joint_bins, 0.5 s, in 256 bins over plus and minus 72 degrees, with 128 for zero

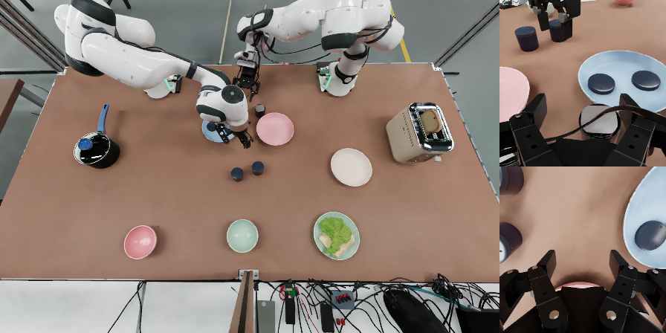R joints -1 49 60 -105 -47 124 137, 387 -27 90, -4 3 -100, -85 -53 2, 73. L joints -39 51 -61 -129 112 80 -146, 157 -25 107, 88 -25 -40, -28 -96 -2, 78. Camera 822 24 940, -33 -1 -94, 0 100 -1

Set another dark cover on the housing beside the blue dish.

144 86 106 88 169 165 162 210 115 141 137 138 132 125 123 226
